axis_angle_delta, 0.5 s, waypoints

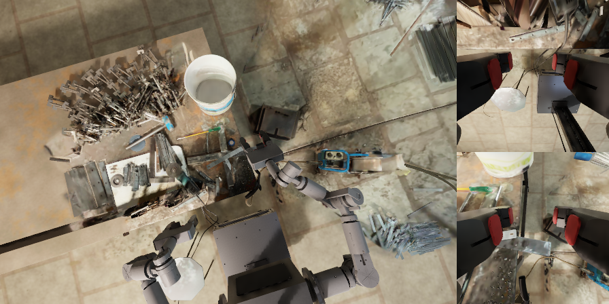R 742 -201 68, 62 3 -78, 4 -100 -1, 106. L 381 334 140, 7 0 -100, -5 -100 0, 106. Camera 576 4 1420, 9 -3 -100, -30 -96 0

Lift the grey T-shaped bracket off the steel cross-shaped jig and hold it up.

right position: 0.0 0.0 0.0
left position: 1.0 -12.5 2.2; rotation: -0.09 -0.98 -0.20 7.9
